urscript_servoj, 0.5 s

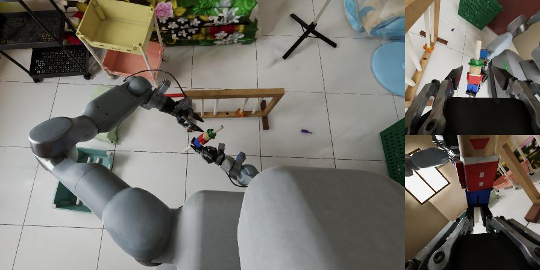R joints -56 73 -33 60 61 29 -44, 310 172 192, 39 91 13, 76 -24 -61, 15. L joints -3 -33 68 -78 -62 11 71, 371 133 311, -28 -82 -49, -85 -3 53, 65. Camera 75 114 1201, 28 1 -96, 6 -100 0
servoj([-0.9769, 1.2804, -0.5836, 1.0434, 1.0707, 0.5059, -0.7642]) # right
rq_move(217) # right
servoj([-0.0464, -0.5677, 1.1859, -1.3563, -1.0747, 0.1931, 1.2360]) # left
rq_move(91) # left

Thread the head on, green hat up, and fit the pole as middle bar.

servoj([-1.0303, 1.1527, -0.5259, 1.2063, 0.9124, 0.4513, -0.4952]) # right
rq_move(255) # right
servoj([0.0633, -0.4405, 1.1482, -1.6031, -1.1611, 0.0954, 0.8809]) # left
